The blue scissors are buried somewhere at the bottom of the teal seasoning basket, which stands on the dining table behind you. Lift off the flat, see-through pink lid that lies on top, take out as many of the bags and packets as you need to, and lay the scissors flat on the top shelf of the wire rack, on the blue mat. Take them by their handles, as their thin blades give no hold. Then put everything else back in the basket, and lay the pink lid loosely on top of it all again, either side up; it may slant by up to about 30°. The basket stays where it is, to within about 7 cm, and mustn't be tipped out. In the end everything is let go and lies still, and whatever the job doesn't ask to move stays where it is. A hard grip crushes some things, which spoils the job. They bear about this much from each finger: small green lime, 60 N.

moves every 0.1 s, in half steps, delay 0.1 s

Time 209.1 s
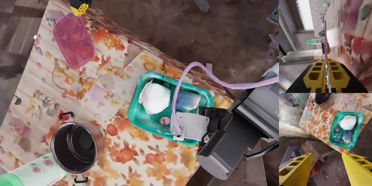C612 R487651204447575460492543590069 L354710297456506410504600505002

R504476496493494507500
R504476496493494507500
R506474497493494507500
R504474499493494507500
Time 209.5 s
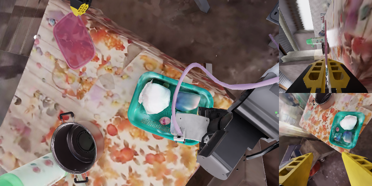C612 R487651204447574459492544590069 L354710297456506410504600505002

R506478500494496505500
R503486500
hold
R499504499
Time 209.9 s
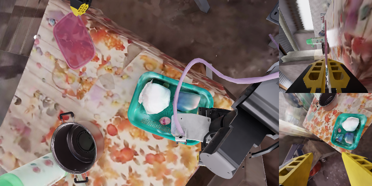C612 R488647204446571455488546588069 L354710297456506410504600505002

R499504499
R499504499
R499504499
R499504499
R499504499
R499504499
R499504499
R499504499
R499504499
R499504499
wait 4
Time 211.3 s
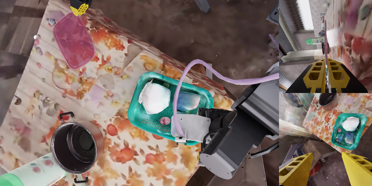C612 R488648204446572455488546588069 L354710297456506410504600505002

hold
L503496489500498500498
L508492476500494500498
L521480449500486500498
L535468423500478500498
L555452394499468501498
L569442382499464501498
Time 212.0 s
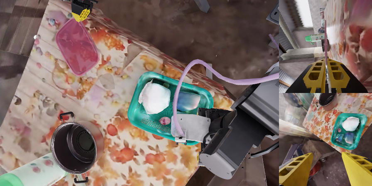C612 R488648204446572455488546588069 L359707287466506406503600505002

L583442380499462499498
L591446383500462497498
L599458395502462496498
L606470402503462495498
